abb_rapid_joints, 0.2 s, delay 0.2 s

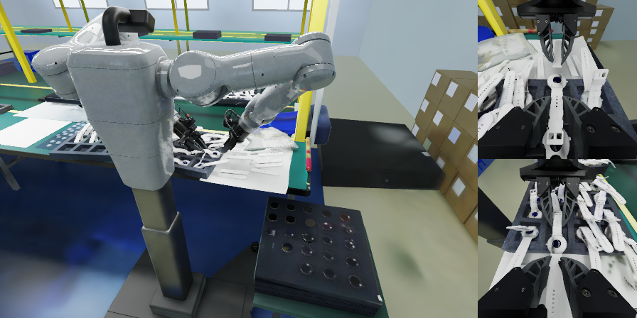R joints -124 13 84 -123 43 1 31, 252 -191 60, 4 61 -79, 100 -8 -1, 19. L joints 157 89 -109 -113 -91 -29 2, 261 -92 47, -6 -74 -67, -100 8 0, 19. Camera -600 -436 612, 81 17 -56, 21 -98 0
T_ROB_R: MoveAbsJ [-123.6,13.3,83.7,-123.0,43.2,0.6,31.4], vmax, fine, tool0;
T_ROB_R: g_MoveTo 18.9;
T_ROB_L: MoveAbsJ [157.3,89.3,-109.3,-113.3,-90.5,-29.5,2.1], vmax, fine, tool0;
T_ROB_L: g_MoveTo 19.3;

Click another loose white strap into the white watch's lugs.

T_ROB_R: g_MoveTo 0.0;
T_ROB_L: MoveAbsJ [157.8,89.6,-109.5,-112.7,-90.7,-29.4,2.2], vmax, fine, tool0;
T_ROB_L: g_MoveTo 0.0;
